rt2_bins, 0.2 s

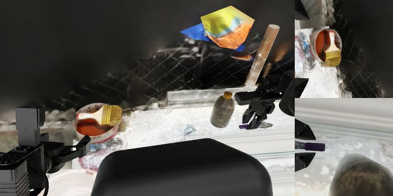R 535 -430 21, 2 11 -99, 100 9 3, 28. L 373 226 269, 81 -12 -58, -16 -99 -2, 108. Camera 6 19 771, 70 -3 -71, -8 -100 -4

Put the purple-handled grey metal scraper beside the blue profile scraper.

0 130 128 127 128 128 128 191 128 128 128 128 128 128 0
